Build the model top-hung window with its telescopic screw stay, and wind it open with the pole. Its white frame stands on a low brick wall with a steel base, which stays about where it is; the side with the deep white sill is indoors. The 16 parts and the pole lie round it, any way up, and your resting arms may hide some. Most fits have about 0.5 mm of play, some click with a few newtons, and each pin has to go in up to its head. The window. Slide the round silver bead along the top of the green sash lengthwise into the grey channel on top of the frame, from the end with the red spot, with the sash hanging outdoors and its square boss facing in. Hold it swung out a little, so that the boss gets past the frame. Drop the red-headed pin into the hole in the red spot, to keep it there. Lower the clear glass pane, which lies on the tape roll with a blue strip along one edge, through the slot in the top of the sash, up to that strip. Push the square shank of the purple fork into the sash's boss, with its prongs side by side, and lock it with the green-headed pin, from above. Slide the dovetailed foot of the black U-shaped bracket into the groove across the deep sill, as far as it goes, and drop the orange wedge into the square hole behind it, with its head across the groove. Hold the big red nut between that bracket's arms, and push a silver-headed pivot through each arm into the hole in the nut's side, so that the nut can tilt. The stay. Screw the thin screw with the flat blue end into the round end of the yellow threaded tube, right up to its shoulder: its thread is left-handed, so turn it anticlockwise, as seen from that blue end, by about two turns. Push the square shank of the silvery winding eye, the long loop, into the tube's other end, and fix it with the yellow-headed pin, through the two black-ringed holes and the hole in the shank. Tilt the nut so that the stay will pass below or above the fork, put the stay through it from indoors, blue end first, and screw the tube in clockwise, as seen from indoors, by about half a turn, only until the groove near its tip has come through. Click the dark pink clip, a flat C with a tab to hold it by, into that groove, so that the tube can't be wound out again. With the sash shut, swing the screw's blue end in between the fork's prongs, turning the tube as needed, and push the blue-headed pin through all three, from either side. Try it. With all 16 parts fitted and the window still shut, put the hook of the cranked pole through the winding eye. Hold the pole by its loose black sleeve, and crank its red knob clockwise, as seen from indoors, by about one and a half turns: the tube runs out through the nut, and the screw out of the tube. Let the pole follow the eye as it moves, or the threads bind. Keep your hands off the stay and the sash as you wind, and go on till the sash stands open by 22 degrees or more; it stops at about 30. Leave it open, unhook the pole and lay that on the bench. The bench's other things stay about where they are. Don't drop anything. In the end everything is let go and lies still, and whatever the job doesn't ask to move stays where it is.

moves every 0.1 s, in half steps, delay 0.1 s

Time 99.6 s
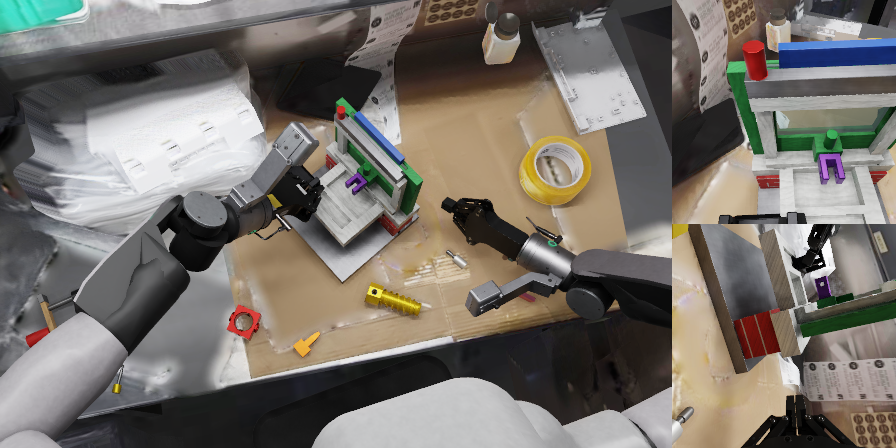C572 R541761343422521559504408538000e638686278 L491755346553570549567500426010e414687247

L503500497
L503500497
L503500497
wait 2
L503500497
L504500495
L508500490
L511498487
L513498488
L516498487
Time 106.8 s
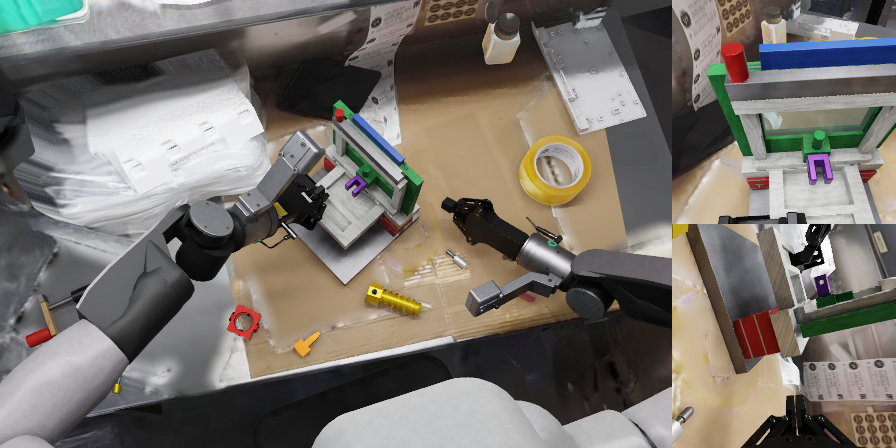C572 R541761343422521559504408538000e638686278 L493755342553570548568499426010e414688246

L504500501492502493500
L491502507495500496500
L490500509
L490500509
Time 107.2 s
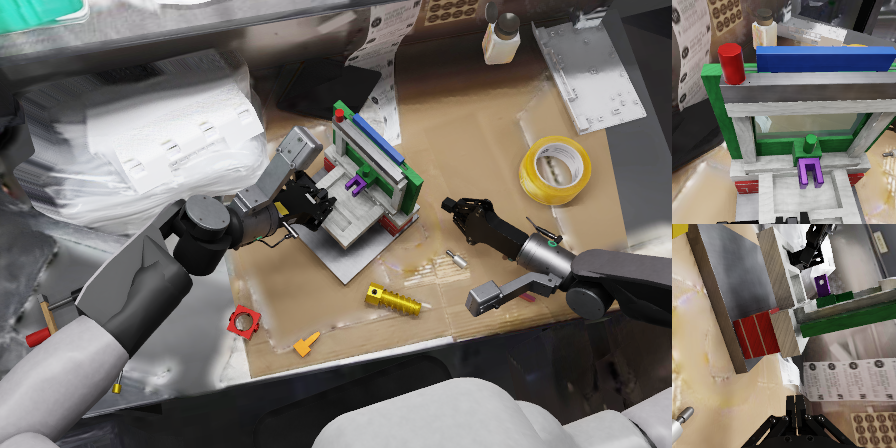C572 R541761343422521559504408538000e638686278 L495755341558569544566493425016e414688247

L491500507
L493500506
L495500502
L498500499
L500502496
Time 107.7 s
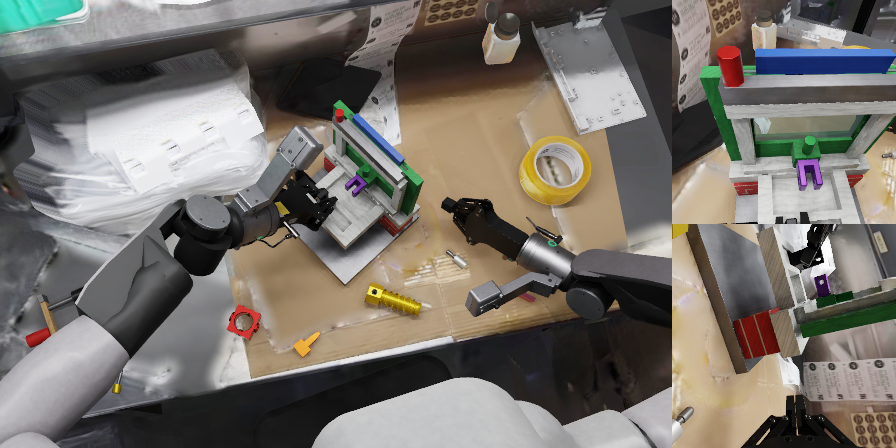C572 R541761343422521559504408538000e638686278 L496755341558569544566492425016e414688247

L500502494
L504504489
L507504488
L517504479
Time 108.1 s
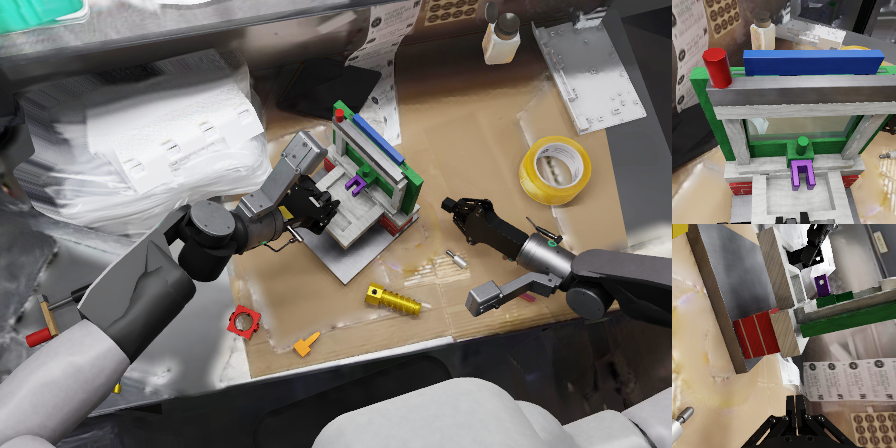C572 R541761343422521559504408538000e638686278 L497755340557569545566493426016e414688246

L524504471
L523504473
L519506477
L507506488
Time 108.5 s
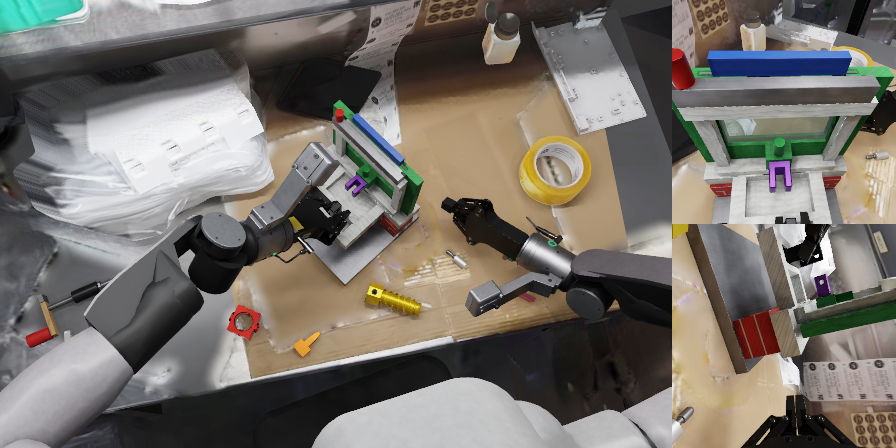C572 R541761343422521559504408538000e638686278 L501754336558569544566493425016e413689245

L505504487
L502504490
L501504492
L504506491
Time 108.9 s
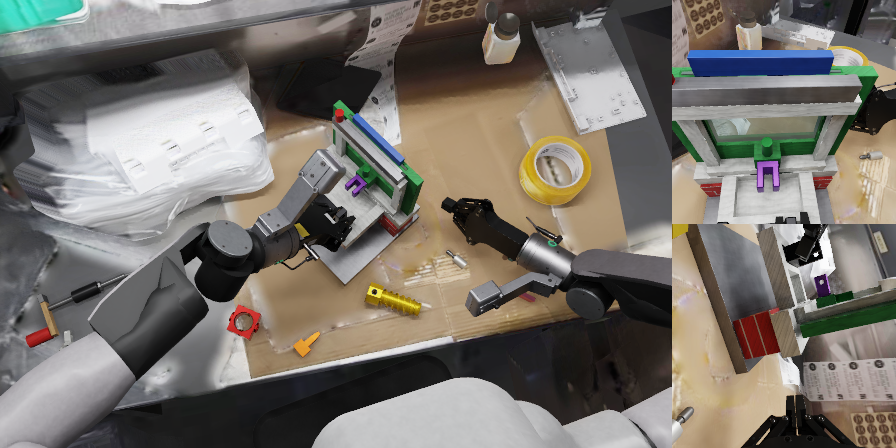C572 R541761343422521559504408538000e638686278 L503754333557569545566493425016e413689244

L506506490
L507506488
L501506496
L498504499
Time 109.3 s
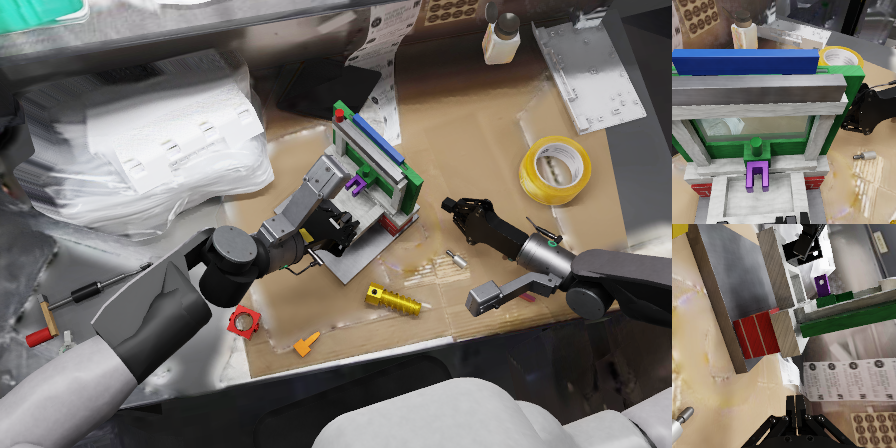C572 R541761343422521559504408538000e638686278 L505754332558569544566493425016e413690244

L499504497
L499504497e501510496
L499504497e501510496
L499504497
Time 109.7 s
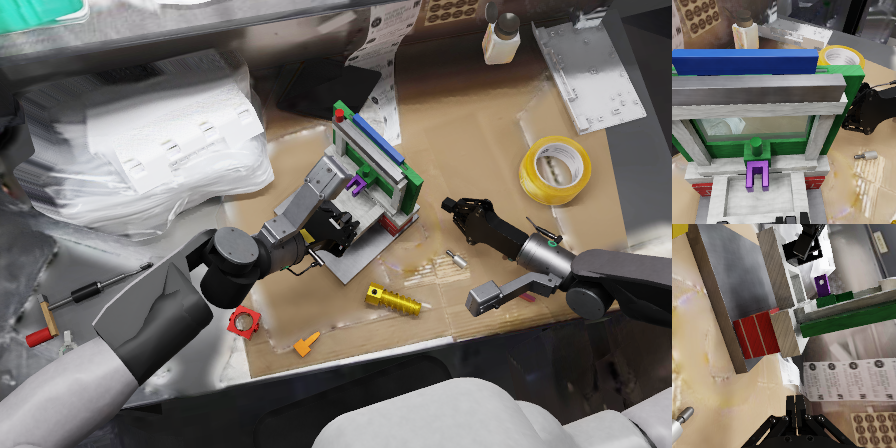C572 R541761343422521559504408538000e638686278 L505754331557569545567493426016e413691244

L499504497
L499504497
L499504497
L499504497
L499504497
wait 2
L497502501
L497502503
L496502505
L495500507
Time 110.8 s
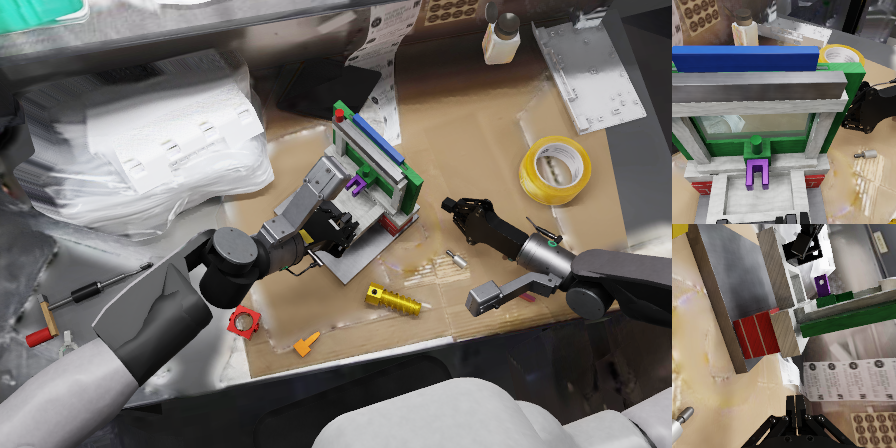C572 R541761343422521559504408538000e638686278 L504755331557569544566493425016e413691243

L495498507
L497498507
L497496507
L497496507
L497496507
L492490503
L489484500
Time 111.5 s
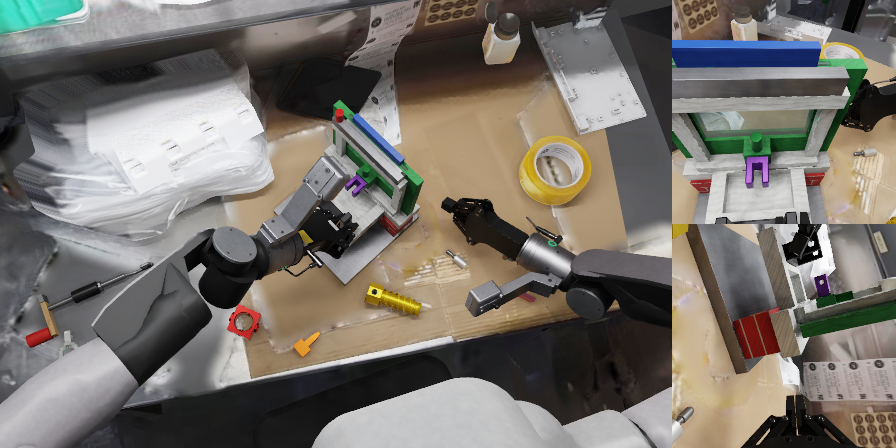C572 R541761343422521559504408538000e638686278 L504755331557569544566492425016e413691243

L479472492
L473462487
L478468490506502502500
L487478495509504504500
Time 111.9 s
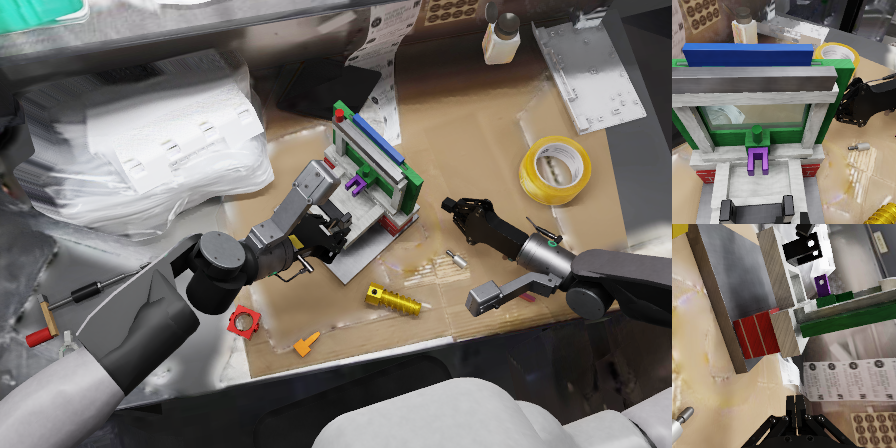C572 R541761343422521559504408538000e638686278 L501752328557570543566493425016e410689239

L477488498512504502500
L465494497511502500500
L432504498508492495500
L411508498509482488500
